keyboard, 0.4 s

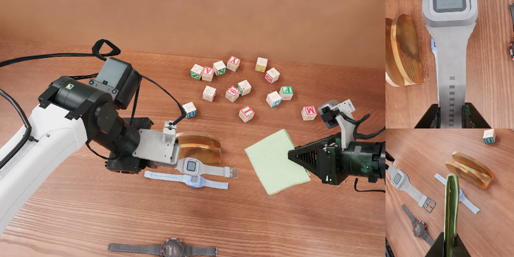R 202 546 263, -72 60 36, 68 50 53, 5. L -68 606 275, 43 90 3, -19 12 -97, 16. Camera 805, 2 87 50, 100 -2 0

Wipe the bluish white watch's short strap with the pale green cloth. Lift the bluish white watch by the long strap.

R> a23 f7 w15 i6 q12 l8 x5 L> x16
